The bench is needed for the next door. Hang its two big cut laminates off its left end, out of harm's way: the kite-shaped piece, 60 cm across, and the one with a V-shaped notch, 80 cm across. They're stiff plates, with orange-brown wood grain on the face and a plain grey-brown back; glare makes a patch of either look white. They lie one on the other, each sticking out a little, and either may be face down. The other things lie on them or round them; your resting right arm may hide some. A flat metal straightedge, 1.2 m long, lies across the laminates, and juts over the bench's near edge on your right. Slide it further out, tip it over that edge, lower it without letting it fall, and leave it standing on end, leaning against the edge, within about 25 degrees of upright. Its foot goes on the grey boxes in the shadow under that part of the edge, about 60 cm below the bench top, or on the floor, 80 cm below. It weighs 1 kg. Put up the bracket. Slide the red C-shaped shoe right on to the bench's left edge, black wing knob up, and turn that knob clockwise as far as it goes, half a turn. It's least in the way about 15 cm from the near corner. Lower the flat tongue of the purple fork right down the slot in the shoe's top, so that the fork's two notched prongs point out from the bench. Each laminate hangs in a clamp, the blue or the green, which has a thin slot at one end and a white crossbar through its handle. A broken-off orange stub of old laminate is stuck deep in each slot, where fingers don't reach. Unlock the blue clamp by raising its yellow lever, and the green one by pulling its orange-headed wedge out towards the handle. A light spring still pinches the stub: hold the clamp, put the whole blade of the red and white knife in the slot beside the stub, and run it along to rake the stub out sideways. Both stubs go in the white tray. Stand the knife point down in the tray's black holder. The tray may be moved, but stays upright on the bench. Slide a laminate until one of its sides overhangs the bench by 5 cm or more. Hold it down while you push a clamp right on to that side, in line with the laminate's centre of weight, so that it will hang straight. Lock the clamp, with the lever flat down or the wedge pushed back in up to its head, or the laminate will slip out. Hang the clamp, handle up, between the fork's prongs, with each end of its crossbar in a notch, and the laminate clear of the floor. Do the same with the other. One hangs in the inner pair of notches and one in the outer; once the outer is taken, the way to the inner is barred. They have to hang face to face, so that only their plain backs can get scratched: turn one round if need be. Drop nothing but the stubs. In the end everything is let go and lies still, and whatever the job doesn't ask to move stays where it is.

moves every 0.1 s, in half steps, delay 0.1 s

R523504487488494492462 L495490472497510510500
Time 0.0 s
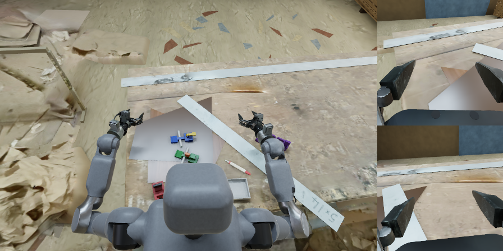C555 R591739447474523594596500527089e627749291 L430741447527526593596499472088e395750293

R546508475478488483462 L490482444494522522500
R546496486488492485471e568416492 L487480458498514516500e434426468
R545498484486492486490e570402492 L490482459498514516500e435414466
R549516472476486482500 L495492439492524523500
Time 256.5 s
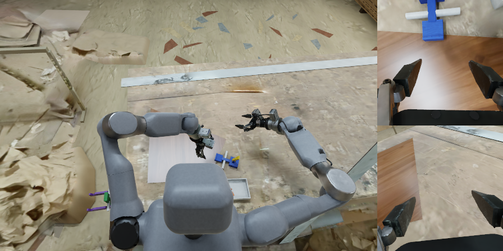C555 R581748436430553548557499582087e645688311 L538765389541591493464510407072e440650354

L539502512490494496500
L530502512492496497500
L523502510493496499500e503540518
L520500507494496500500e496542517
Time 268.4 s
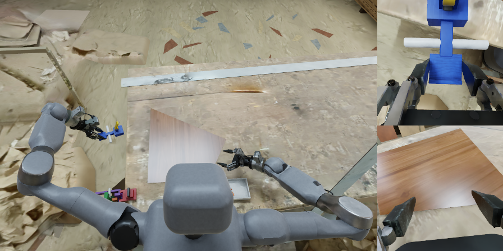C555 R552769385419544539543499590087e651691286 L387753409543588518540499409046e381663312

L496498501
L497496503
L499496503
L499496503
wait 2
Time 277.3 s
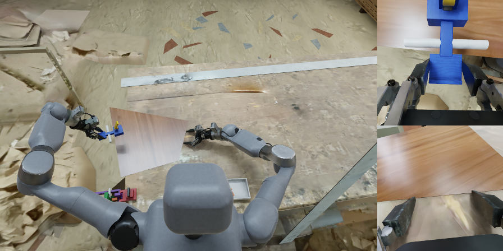C555 R499783426411545513515500599087e613708349 L386752409543588519541500409046e381663312

R489500515
R492500512500496500500
R490500513
R489500515500496500500
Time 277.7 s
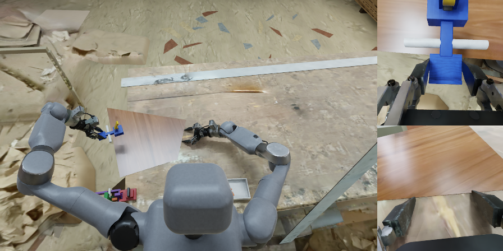C555 R497783429411545511512500599087e608709352 L386752409543588519541500409046e381663312

R492500507
R493500509
R490500508501498502500
R488500509501496502500
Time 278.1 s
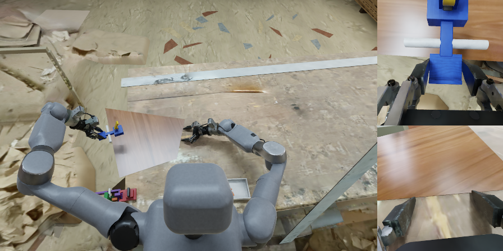C555 R495783431411545509510500599087e605709354 L386752409543588519541500409046e381663312

R490500508
R494500507
hold
hold
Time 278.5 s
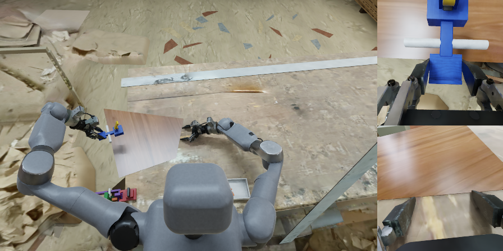C555 R494783432411545508509500600087e603710355 L386752409543588519541500409046e381663312

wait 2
R499484496500498500500 L477518490
R499466496 L455536479
R499454498500496500500 L441546472
R474468500503494501500 L441546472
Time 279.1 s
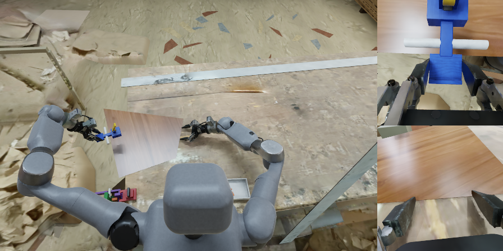C555 R494779431411545506507500600087e602709356 L380758406543588519540500408046e380666312

R448486499503492501500 L442544474499500498490
R433496494500490500500 L442544474
R450502498500492500500 L440546474501498497490
R467506503500494500500 L443544475
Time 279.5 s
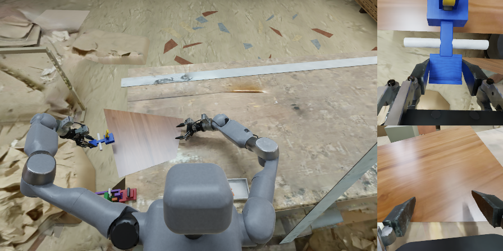C555 R483778430410544501501500600087e596708358 L369766401545587519539500408046e379672313

R475508501 L445544475e504528520
R486514501 L458548482e507528527
R496520501 L465560482
R501524504 L480564487
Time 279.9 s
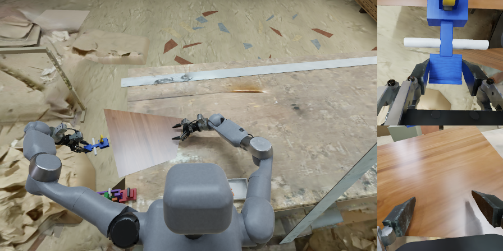C555 R480780431410544500500500600087e591710360 L361776397545587520540500408046e380677317

R501526502 L491562495
R500516500e497518497 L510538504
R502506499e500512496 L522518506
R502504499 L527506509
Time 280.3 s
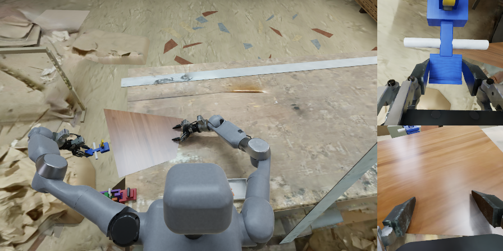C555 R479783431410544500500500600087e590713360 L361784398544587520541501409046e380681319

R504506500 L529504508
R504506500 L526502507
R504506500 L526502507
R504506500 L528502506
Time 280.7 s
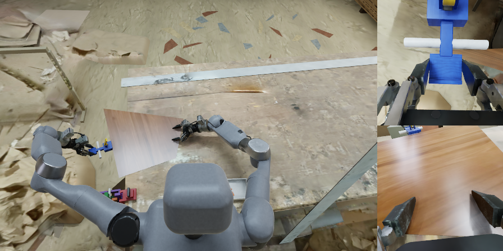C555 R479783431410544500500500600087e590713359 L366784400544587520541500409046e380679319

R504506500 L531502507
R504504499 L531500507
R504504499 L526500507
R504504499 L521502504
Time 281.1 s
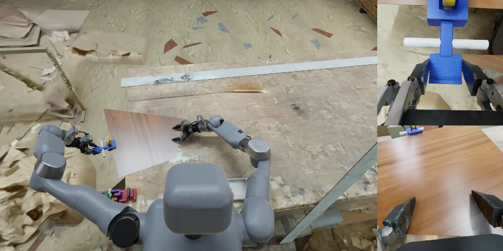C555 R479783431410544500500500600087e590713359 L370784402544587520541500409046e381677319

R504504499 L513502501
R504504499 L515504500
R502504499 L516504502
R502504499 L519502503
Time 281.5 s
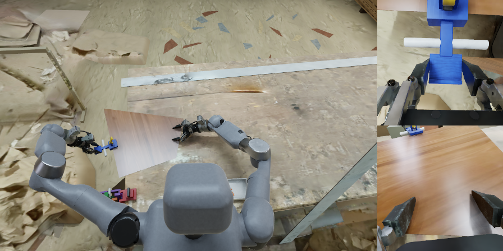C555 R480783431410544500500500600087e591713359 L373784403544587520541501409046e381677319

R502504499 L518502502
R502504499 L515504500
R502504499 L513504499
R499504498 L512504497
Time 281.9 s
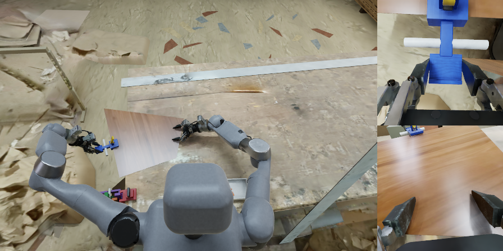C555 R480783431410544500500500600087e591713359 L373784403544588520541501409046e381676319

R499504498 L512504497
R499504498 L510504498e506498509
R499504496 L510504498e506498510
R499504496 L508502499
R499504496 L508502499
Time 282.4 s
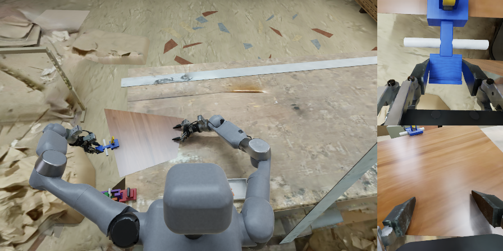C555 R480783431410544500500500600087e591713359 L374784403544588520541500409046e382675320

R499504496 L508502499
R499504496 L508502499
R499504496 L508502499
R499504496 L508502499
R499502496 L507502497
R499502496 L507502497
R499504496 L506502500
R499504496 L506502498
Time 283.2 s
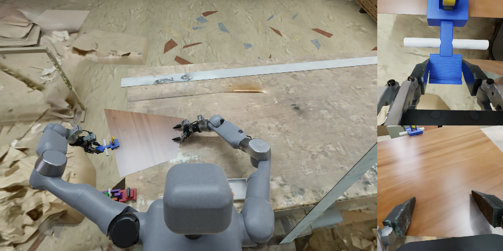C555 R480783431410544500500500600087e591713359 L374784403544588520541500409046e382675320

R499502496 L506502498
R499502496 L504500499
R499504496 L504502499
R499504496 L504502499
R499502496 L504502499
R499502496 L504500499
R499504496 L504500499
R499504496 L504502499
R499502496 L504502499
R499502496 L504500499499502498515
R499504496 L504500499499502498515
R499502496 L502500499499502498513
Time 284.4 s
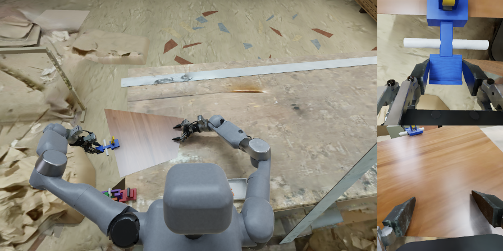C555 R480783431410544500500500600087e591713359 L376784403545587519539500408055e382676320

R499502496 L495500498500500500505
R499502496 L491502499
R499502496 L491500499
R499502496 L491500499
R499502496 L491464499
R499502496 L491428499
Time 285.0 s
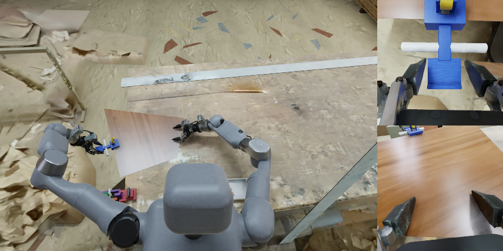C555 R480783431410544500500500600087e591713359 L376782403546587518539499408059e382675320

R499502496 L501434508505498496460
R499502496 L512462508506498489460
R499502496 L517476504506498487460
R499502496 L514476507506498487469
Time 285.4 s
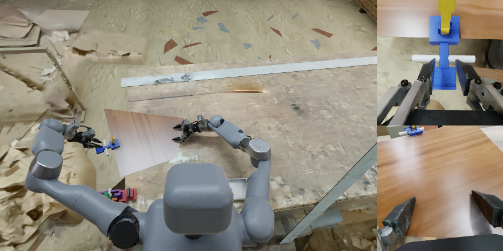C555 R480783431410544500500500600087e591713359 L379772405551583522540500408020e381672317

R499502496 L516474509506500487481
R499502496 L514476509506500489493
R499502496 L518482512505498491500
R499502496 L522488513502498495500
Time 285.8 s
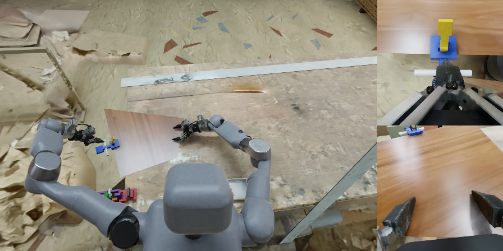C555 R480783431410544500500500600087e591713359 L384767407558577525539500408000e380673316

R499502496 L534492515
R499502496 L537494518
R499502496 L538498515
R499502496 L536500514
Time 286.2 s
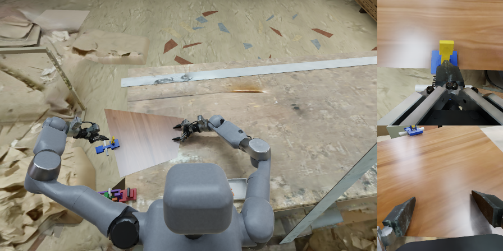C555 R480783431410544500500500600087e591713359 L392766411559576526540500408000e381671317

R499502496 L535508512
R499502496 L535516512
R499502496 L529524508
L524530507
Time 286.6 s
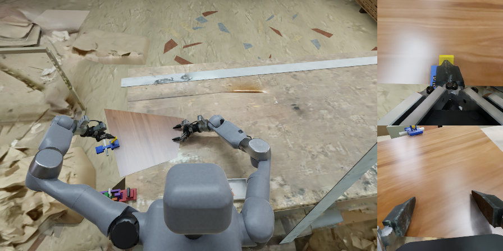C555 R480783431410544500500500600087e591713359 L399768414559576526540500408000e382671318

L515530505
L507528501
L502524499
L502524499
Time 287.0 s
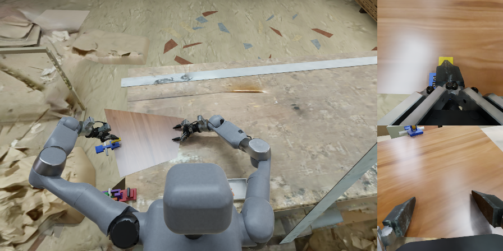C555 R480783431410544500500500600087e591713359 L402773415559576526540500408000e383672321

L497516499
L495506498
L493490499
L493478499
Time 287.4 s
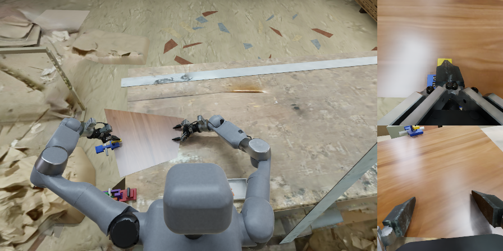C555 R480783431410544500500500600087e591713359 L403773416559576526540500408000e383672321

L490472497
L490472497
L490484497
L492496497
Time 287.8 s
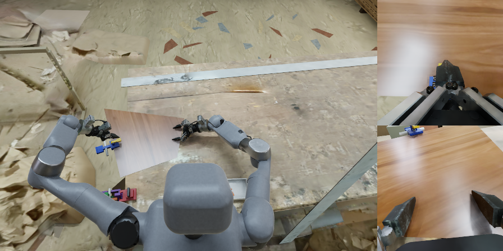C555 R480783431410544500500500600087e591713359 L403768416559576526539500408000e383670320

L491504495
L491504495
L491504495
L491504495
L490502497
L490502497
L490502497
L490502497
L490502497
L490504497
L493502499
L494502500
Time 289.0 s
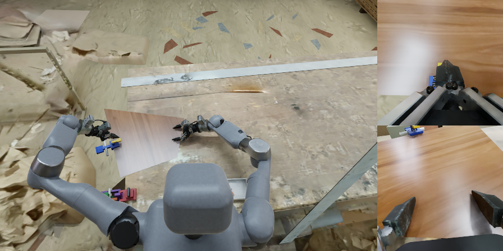C555 R480783431410544500500500600087e591713359 L403768415559576525540500408000e382670319

L496502500
L496502500
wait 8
R504460499 L497476497505498507540
R506420500 L494450496509496512540
R527408509503502503500 L503456497512496515540
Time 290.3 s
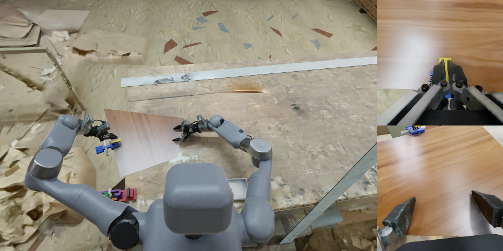C555 R481780429411546499499502600087e594710359 L400764415554579529542504409026e381668314

R545414515504506505500 L505482491514496520525
R548440511504506505500 L509496486511498517512
R549444510504506505500 L512494487512498515505
R555446508502508506500 L505494491513498516500
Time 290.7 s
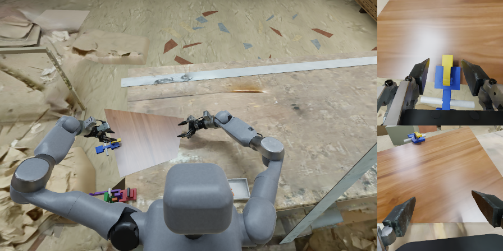C555 R491770429411546502502501600087e604705355 L398762414541583538543519412050e378664303

R561446512502508506500e557492469 L506494489513498516500
R560448511504508505500e552496469 L505494491514498518500
R560446511502508506500 L505494491515498516500
R561450508502508506500 L507494491515500516500
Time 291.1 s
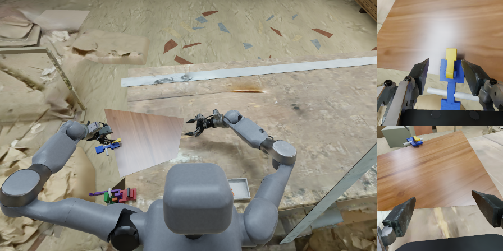C555 R504764430411545506508501600087e614702350 L397762412528583548542534416050e375665293

R563448512504508505500 L503496490515500516500
R564448509504508505500 L505494491515500516500
R562446510504508505500 L503496492515500516500
R562446510504508505500 L504494494517502515500
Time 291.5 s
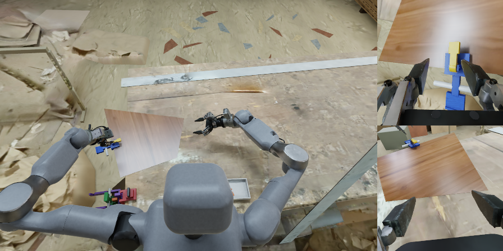C555 R517758430411544511513501599087e622700343 L395761411517581557537548421050e373668284

R564446509504506505500 L500496494517502517500
R562448510504506505500 L500496494517502515500
R563446512504508505500e533498463 L501496491517502515500
R564446509504508505500e533500463 L496496491517502515500
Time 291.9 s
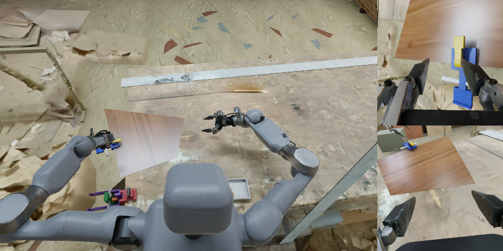C555 R530752430411544515517501599087e629698337 L393760410508574567530562428050e373670278

R564448509504508505500 L498498490517504515500
R538464509503506503500 L490498487520504518500
R510472509 L486498482523504521500
R494476507 L481500475527506519500
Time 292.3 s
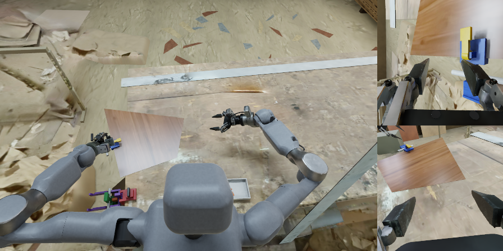C555 R539748430412543518520501598087e633697332 L389758409499562578519577439050e374663276

R497476508 L479502470527508515500
R497476508 L467504461527508513500
R498484505 L462500459528508510500
R499492503 L456502453527508509500
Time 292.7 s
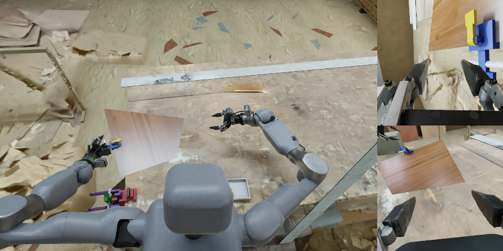C555 R538746431411542519520500598087e633697332 L384757403500543590507590457050e376659274

R501494504 L447502454530508510500
R501494502 L450520460524508507500
R501494502 L459540467519506505500
R499494503 L472558483512502504500
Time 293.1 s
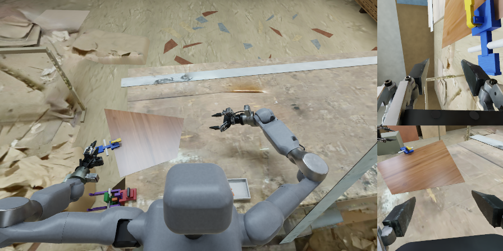C555 R538746431411542519520500598087e633697332 L376759396504524597500597476050e374664275

R499494503 L483570494
R499494503 L489562500
R499494503 L493546505
R499494503 L496536506
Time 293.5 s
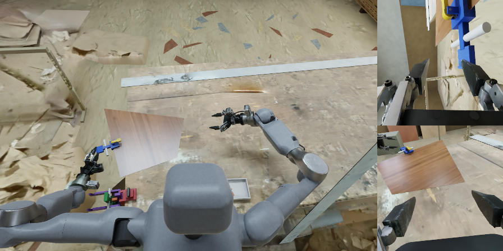C555 R538746431411542519521500598087e633697332 L374772395504523597499597477050e371676276

R499494503 L498530505
R501496502 L495524504
L497518503
L497514503
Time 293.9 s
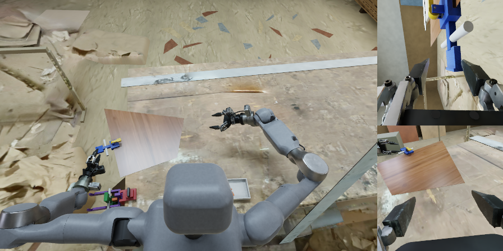C555 R538746431411542519521500598087e633697332 L374778395504523597499597477050e370682276

L499512503
L499512503
L499512503
L499512503
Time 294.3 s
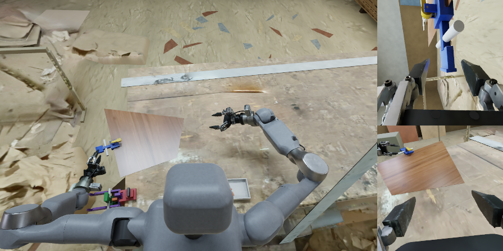C555 R538746431411542519521499598087e633697332 L374781395504523597499597477050e370685276

L497506503
hold
L499496503
hold
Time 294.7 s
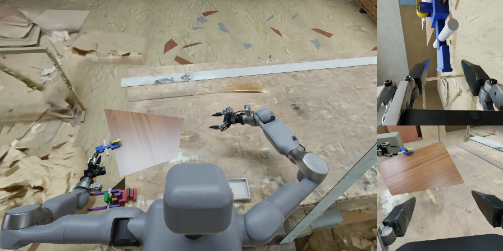C555 R538746431411542519521499598087e633697332 L374782396504523597499597477050e370687276

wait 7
L500502515
L500504528
L497502531
L494500524
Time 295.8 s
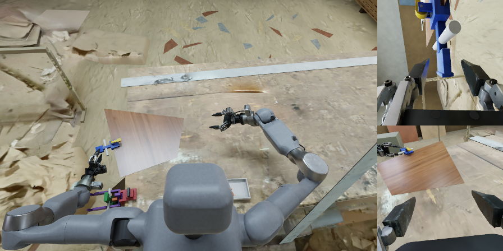C555 R538746431411542519521499598087e633697332 L374782400504523597499597477050e370689276

L495500519
L498502516
L498502516
L498502516
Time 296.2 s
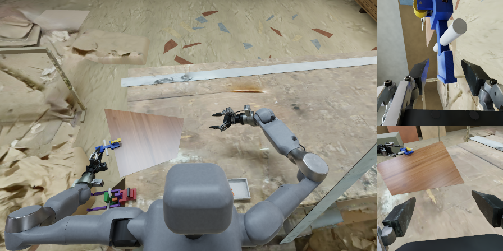C555 R538746431411542519521499598087e633697332 L374783403504523597499597477050e370692276

L498500516
L499500513
L497500508
L497500503
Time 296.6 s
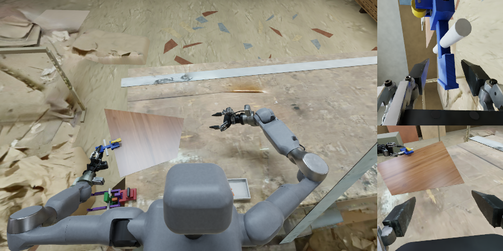C555 R538745431411542519521499598087e633697332 L374783405504523597499597477050e370694276

hold
hold
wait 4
L500500500502498499460
L500500500502498499460
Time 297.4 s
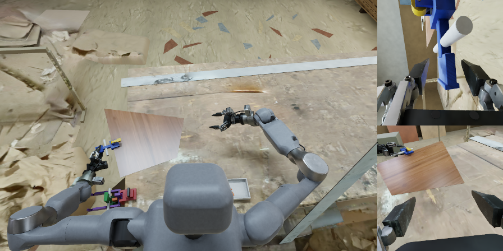C555 R538745431411542519521499598087e633697332 L374783405504522597499598478041e370695276

L500500500500500500460
L499500498500500500479
L499504498498500501482
L499504498498500501482
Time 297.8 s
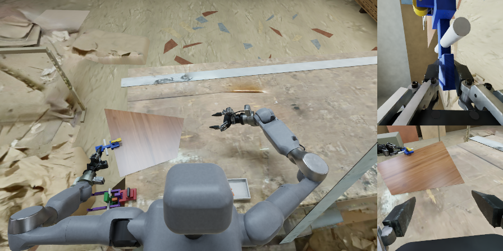C555 R538745431411542519521499598087e633697332 L374783406504521598500598479019e370695276

L499504496498500501482
L499504496
L499504496
L500504496
L500504496
L501506497
L501506497
L501506497
L501506497
L501506497
L501506497
L499504498
L499504498
L499504498
L506456500507500506490
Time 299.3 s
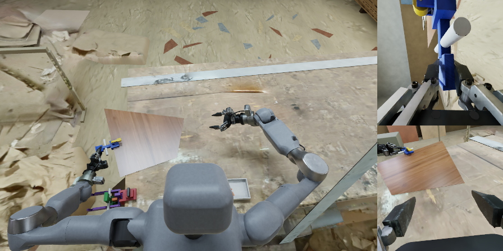C555 R538745431411542519521499598087e633697332 L374782406504521598499598479019e370693276

L512410502514502514490
L518380508517504517490
L522376513520504518486
L526378511514504518489
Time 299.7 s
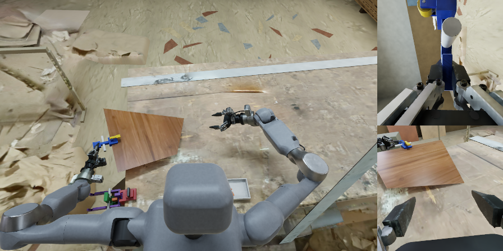C555 R538745431411542519521499598087e633697332 L375764406502513599487598487012e371681276

L526374511507504519489
L526368511501504519489
L526370511497504520490
L527368513496504521490e543390474
